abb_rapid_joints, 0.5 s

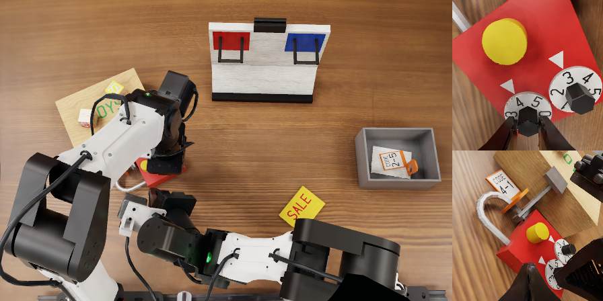R joints 74 113 51 24 35 -21, 218 169 78, 73 47 -50, 68 -41 61, 0. L joints -21 104 64 -50 0 -107, 293 139 52, 1 0 -100, 100 -6 1, 13. Camera 12 24 910, 33 0 -94, -2 -100 -1
T_ROB_R: MoveAbsJ [74.1,113.2,51.2,24.5,34.9,-21.3], vmax, fine, tool0;
T_ROB_R: g_MoveTo 0.0;
T_ROB_L: MoveAbsJ [-21.0,104.4,64.3,-49.9,-0.4,-107.2], vmax, fine, tool0;
T_ROB_L: g_MoveTo 13.3;

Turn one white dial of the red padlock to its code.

T_ROB_L: MoveAbsJ [-21.1,104.2,63.9,-49.9,-0.5,-109.1], vmax, fine, tool0;
T_ROB_L: g_MoveTo 31.4;
